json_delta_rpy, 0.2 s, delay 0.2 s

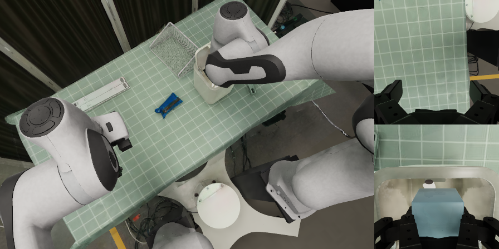R 468 -188 147, -2 1 -100, -13 99 1, 39. L 322 259 304, -4 0 -100, -100 0 4, 85. Camera 141 113 964, 24 -12 -96, -47 -89 0

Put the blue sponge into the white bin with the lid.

{"right": {"grip": 0.00}}
